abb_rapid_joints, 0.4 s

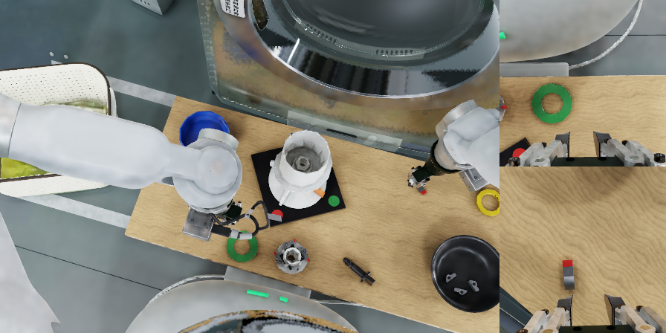R joints 35 69 -127 68 -73 27 15, 527 -253 178, 3 4 -100, -70 71 1, 31. L joints -28 -43 88 -122 23 -9 67, 298 136 303, 0 0 -100, 2 100 0, 23. Camera 105 22 1264, 31 8 -95, 26 -97 0
T_ROB_R: MoveAbsJ [35.5,68.7,-127.2,67.8,-73.0,27.4,15.0], vmax, fine, tool0;
T_ROB_R: g_MoveTo 31.0;
T_ROB_L: MoveAbsJ [-28.5,-43.3,87.7,-121.8,22.6,-9.2,67.4], vmax, fine, tool0;
T_ROB_L: g_MoveTo 23.0;

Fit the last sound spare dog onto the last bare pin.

T_ROB_R: MoveAbsJ [34.4,69.0,-127.6,64.5,-74.2,27.2,17.6], vmax, fine, tool0;
T_ROB_R: g_MoveTo 32.3;
T_ROB_L: g_MoveTo 23.8;
